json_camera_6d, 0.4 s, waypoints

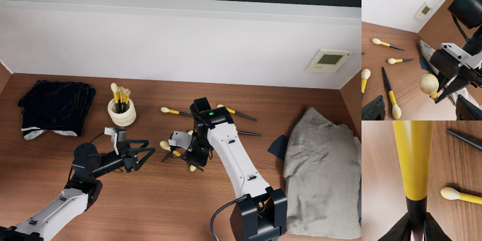R 30 133 773, -31 57 76, 25 -72 64, 12. L -105 83 734, 88 -35 32, 41 26 -87, 63. Camera 903, 2 -47 -88
{"right": {"position": [0.030, 0.133, 0.773], "rotation": [-0.917, -0.391, -0.078, 0.254, -0.724, 0.641], "gripper": 0.012}, "left": {"position": [-0.105, 0.083, 0.734], "rotation": [-0.220, -0.902, -0.371, 0.412, 0.259, -0.873], "gripper": 0.063}}

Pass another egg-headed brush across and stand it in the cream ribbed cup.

{"right": {"position": [0.029, 0.130, 0.769], "rotation": [-0.913, -0.398, -0.094, 0.253, -0.730, 0.635], "gripper": 0.000}, "left": {"position": [-0.079, 0.114, 0.750], "rotation": [-0.223, -0.947, -0.232, 0.314, 0.156, -0.937], "gripper": 0.064}}
